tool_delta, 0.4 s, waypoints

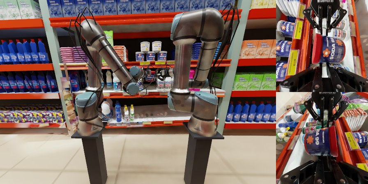R 183 87 1018, -61 18 77, -3 -98 20, 16. L 65 84 997, 29 18 94, 2 98 -20, 15. Camera 277, -1 25 97, 100 2 0

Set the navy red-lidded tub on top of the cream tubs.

R509614476500505499499 L516387478501497499501
